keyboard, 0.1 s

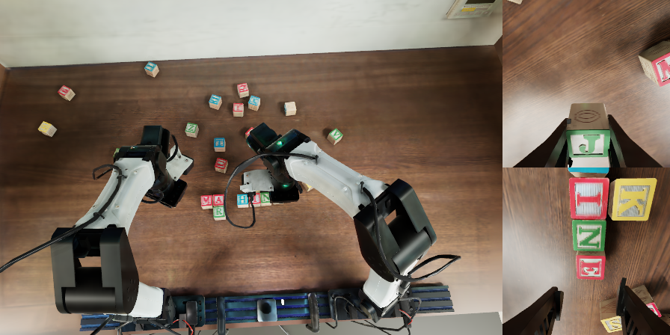R 69 835 257, 3 100 -3, -7 4 100, 49. L -213 838 242, 0 100 -1, 91 0 -41, 30. Camera 908, -1 93 36, 100 1 0

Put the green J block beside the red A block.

R> d9 r4 w8 L> d7 r5 w4 q2 x16
